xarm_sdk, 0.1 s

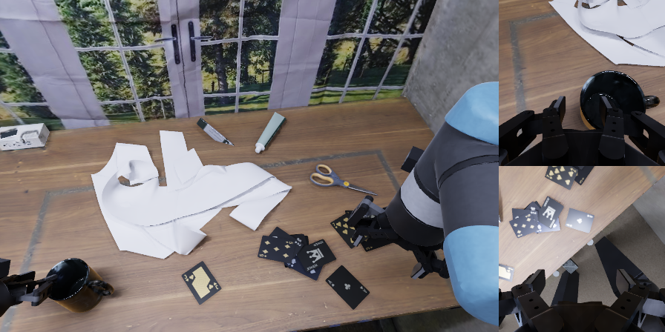R 327 -247 304, -1 2 -100, -68 -73 -1, 85. L 448 390 128, 55 -17 -81, -30 -95 0, 42. Camera 163 -4 775, 62 -10 -78, -15 -99 0
right.set_servo_cartesian([327.1, -246.6, 304.4, -179.5, 1.4, -43.2])
right.set_gripper_position(849)
left.set_servo_cartesian([448.0, 390.3, 127.9, 180.0, -35.5, -17.3])
left.set_gripper_position(419)

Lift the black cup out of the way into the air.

left.set_servo_cartesian([459.0, 386.5, 110.0, 180.0, -35.2, -17.3])
